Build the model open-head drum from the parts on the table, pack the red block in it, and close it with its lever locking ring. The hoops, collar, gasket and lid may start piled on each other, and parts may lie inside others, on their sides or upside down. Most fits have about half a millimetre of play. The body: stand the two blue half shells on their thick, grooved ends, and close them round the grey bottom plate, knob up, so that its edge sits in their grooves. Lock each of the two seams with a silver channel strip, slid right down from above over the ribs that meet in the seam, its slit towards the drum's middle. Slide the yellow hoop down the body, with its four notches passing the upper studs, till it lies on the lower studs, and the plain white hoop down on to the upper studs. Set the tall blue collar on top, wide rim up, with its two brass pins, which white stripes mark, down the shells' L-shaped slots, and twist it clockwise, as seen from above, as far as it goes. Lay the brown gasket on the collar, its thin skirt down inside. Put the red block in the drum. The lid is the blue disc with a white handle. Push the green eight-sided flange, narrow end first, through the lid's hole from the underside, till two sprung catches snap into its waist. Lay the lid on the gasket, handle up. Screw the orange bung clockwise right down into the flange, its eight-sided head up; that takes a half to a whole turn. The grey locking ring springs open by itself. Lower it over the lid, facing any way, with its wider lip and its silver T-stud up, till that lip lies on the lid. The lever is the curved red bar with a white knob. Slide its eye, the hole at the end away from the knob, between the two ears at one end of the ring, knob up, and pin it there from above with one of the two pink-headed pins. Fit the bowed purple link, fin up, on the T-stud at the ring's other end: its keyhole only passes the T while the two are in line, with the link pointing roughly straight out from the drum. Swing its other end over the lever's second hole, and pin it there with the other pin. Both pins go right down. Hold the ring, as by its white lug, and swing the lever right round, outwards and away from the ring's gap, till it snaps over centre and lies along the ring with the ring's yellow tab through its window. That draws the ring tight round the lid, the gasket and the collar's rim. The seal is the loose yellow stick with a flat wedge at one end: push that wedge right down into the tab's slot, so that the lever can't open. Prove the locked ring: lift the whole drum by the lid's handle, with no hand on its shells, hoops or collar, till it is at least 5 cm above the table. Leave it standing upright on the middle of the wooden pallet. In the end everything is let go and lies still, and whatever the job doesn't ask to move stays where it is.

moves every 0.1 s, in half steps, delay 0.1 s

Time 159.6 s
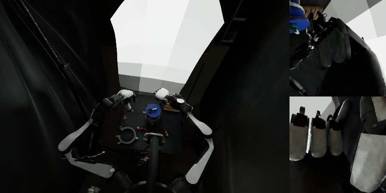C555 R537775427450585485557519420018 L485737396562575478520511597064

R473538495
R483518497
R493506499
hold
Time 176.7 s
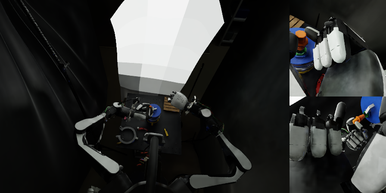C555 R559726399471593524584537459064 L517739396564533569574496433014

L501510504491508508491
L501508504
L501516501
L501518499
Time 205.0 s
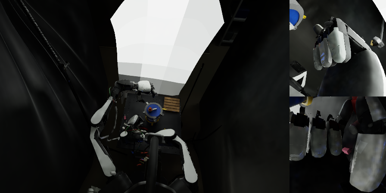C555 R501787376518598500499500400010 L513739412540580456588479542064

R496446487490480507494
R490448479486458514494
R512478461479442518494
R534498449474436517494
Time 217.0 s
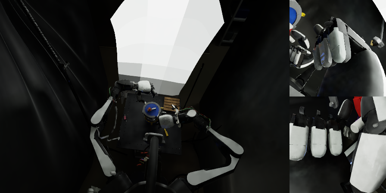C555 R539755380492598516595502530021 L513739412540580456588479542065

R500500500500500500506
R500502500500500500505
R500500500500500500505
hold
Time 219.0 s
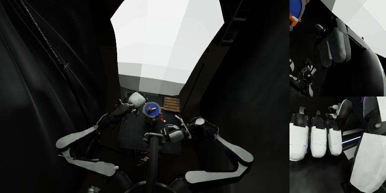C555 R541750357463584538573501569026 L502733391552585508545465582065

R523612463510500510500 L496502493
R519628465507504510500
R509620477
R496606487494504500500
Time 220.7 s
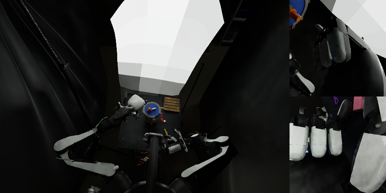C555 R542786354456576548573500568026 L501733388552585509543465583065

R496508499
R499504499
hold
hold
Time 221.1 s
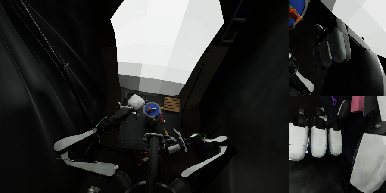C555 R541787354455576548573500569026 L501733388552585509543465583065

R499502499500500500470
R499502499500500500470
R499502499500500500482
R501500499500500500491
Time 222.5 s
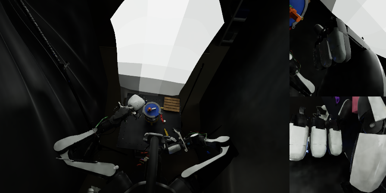C555 R541783353457577547573500568014 L501733388552585509543465583065

R459360521491548508491
R453358526484560510491
R464364538477566511491
R476372544474568514491
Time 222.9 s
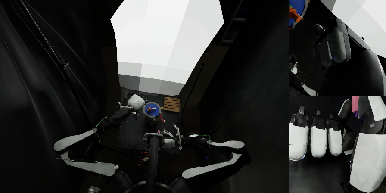C555 R533761358470581551592509539014 L501733388552585509543465583065

R498390552473566518491
R512406555470564521491
R529424561466562525491
R539434568464560527491
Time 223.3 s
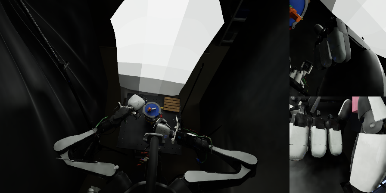C555 R533743368482589542597524492014 L501733388552585509543465583065

R547450571460556528491
R550458574457554528491
R549470575452550528491
R543478570447544529491
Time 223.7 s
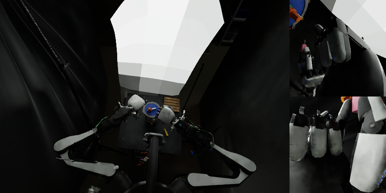C555 R543735381478595522579531448014 L501733388552585509543465583065

R529486561439532526491
R521490555436524523491
R495490538430510523491
R479488527429498522491
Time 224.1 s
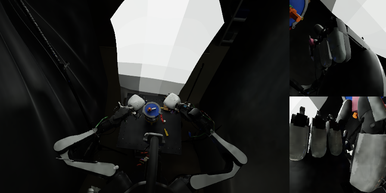C555 R550734391464592488561514422014 L501733388552585509543465583065

R452492514430478523491
R438498508438464525491
R436518504455466522491
R445540504470472518491
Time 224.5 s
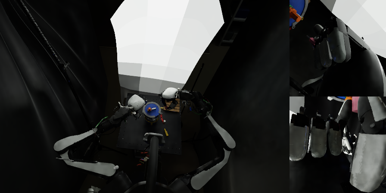C555 R544734393457573446572492431014 L501733388552585509543465583065

R467546501484486510491
R487540501493498504491
R497526500
R499516501
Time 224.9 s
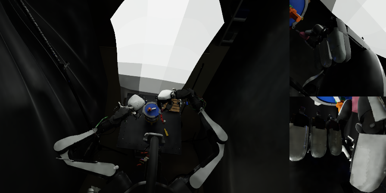C555 R539742392460564435579488440014 L501733388552585509543465583065

R500506503
R497500503
R497500503
R497500503
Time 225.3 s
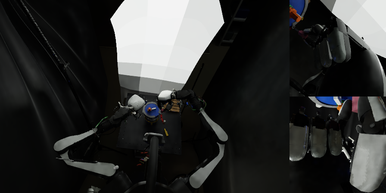C555 R539743392459564435579489439014 L501733388552585509543465583065

R497498503
hold
hold
hold
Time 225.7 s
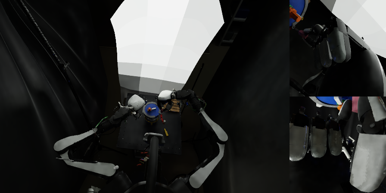C555 R539743392459564436579490439014 L501733388552585509543465583065

R500506500500500497491
R500510500497500494491
R500514500
R499518501
R499518501
R501518501
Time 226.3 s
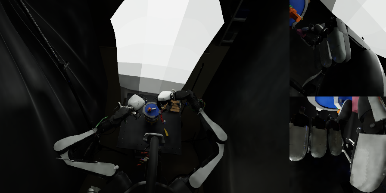C555 R539746392460565435578487439014 L501733388552585509543465583065

R501516501
R501518501
R500516503
R499510501
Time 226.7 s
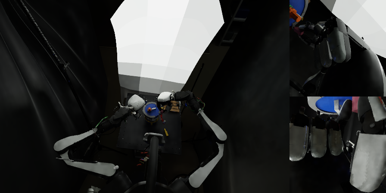C555 R539748392460564435578487439014 L501733388552585509543465583065

R500504500
hold
hold
R500502503500500500520
R500502503500500500520
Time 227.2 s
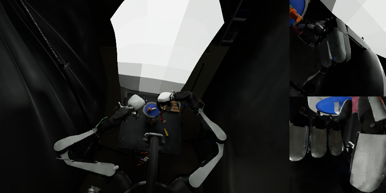C555 R539749392460564435578487439014 L501733388552585509543465583065

R500502500500500500516
R500500500500500500509
R500500500500500500507
R500500500500500500505
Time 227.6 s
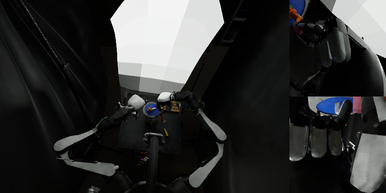C555 R539749393460564435578487439021 L501733388552585509543465583065

R500500500500500500505
R504474510 L503518480494510503460
R510446518 L503538460489518506460
R555446505493526501500 L513566428486532514470
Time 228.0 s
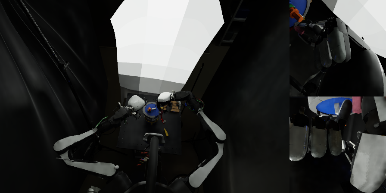C555 R540748393461564434578486439022 L502735386551586506546467583050

R596458487484550501500 L522582408487542524487
R611510445487552501500 L529588396488550531500
R603552416493546501500 L536586389491554531500
R569562419494530503500 L536586391488554531500
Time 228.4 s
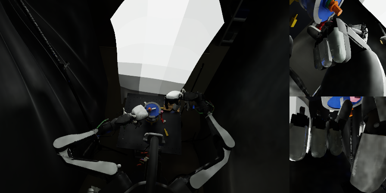C555 R552743389441557443559483421022 L504750371535593487570483570029

R547556440496520504500 L538586393487556532500
R521528473501512504500 L545590420481548535500
R510510487500506503500 L550594445477540537500
R504500496 L544594479480522531500
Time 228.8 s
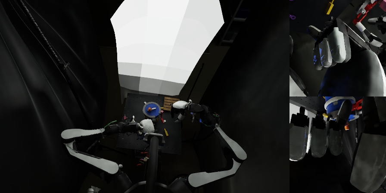C555 R560752379434555449550481415022 L510766352510594469589505545029

L540588500487508518500
L524560496491502506500
L509542494
L503520494
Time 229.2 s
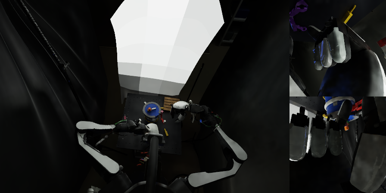C555 R560752378434555449550481415023 L515780351497592461590519538029

L501508499
hold
hold
hold
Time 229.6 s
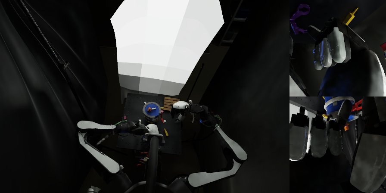C555 R560752378434555449550481415023 L515782350497592461590519538029

R500500500500500500540 L503510497
R500500500500500500540 L504520493
R500500500500500500536 L502526490
R500500500500500500522 L500526492
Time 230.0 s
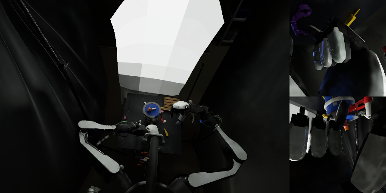C555 R560752378434555449550481415048 L515784350498592460590519539029

R500500500500500500514 L500520494
R500500500500500500509 L500514494
R500500500500500500507 L500508497
R500500500500500500505 L499506496
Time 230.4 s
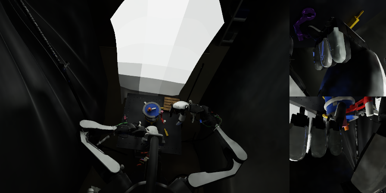C555 R560752378434555449550481415062 L516786349499592460590518539028

R500500500500500500505 L500506497
L500506497
L500506497
L500506497
L500506497
L499506496
L499506496501500501474
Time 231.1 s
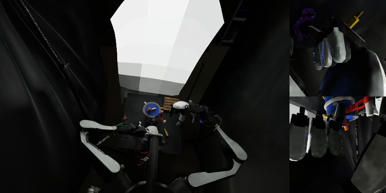C555 R560752378434555449550481415063 L516787349499592460590518540028

L499506496501500501474
L499502499501500501485
hold
hold
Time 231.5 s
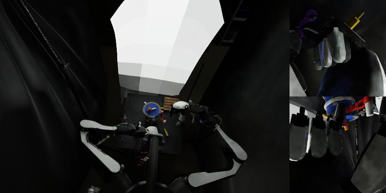C555 R560752378434555449550481415063 L515787349499592461590518540006

hold
hold
hold
hold
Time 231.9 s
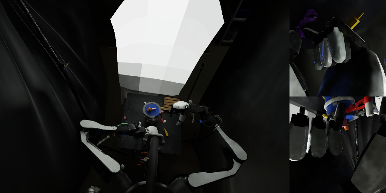C555 R560752378434555449550481415063 L515787349499592461590518540006

hold
hold
hold
L501476499
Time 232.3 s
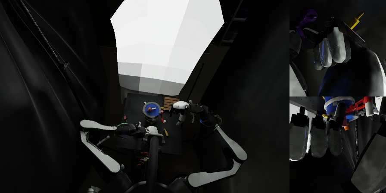C555 R560752378434555449550481415063 L515787349499592461590518540006

L501450499
L500418483507518504499
L500400469515534510499
L509384483515530510499
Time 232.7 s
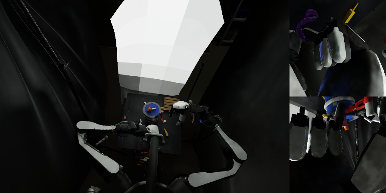C555 R560752378434555449550481415063 L515777349493594465592519534006

L515378510518524510499
L524384550508502500499
L529392578496484490499
L526402592485480487499
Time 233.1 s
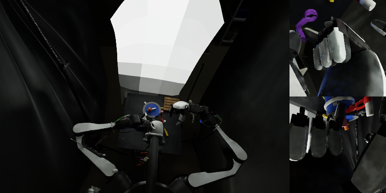C555 R560752378434555449550481415063 L519755351487596474595520526006

L522408596480484488499
L511460574486496494499
L501514550492504500499
L491540523493502504499
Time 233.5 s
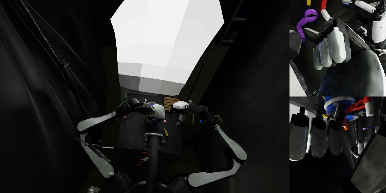C555 R560752378434555449550481415063 L522742368496594466594516530006

L491538511494498503499
L497524506
L499516501
L500508500
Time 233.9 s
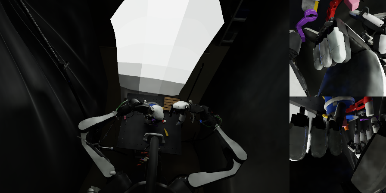C555 R560752378434555449550481415063 L520749369492593463594519528006

hold
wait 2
L504502499500502503499
L509504497501504504500
L509504497
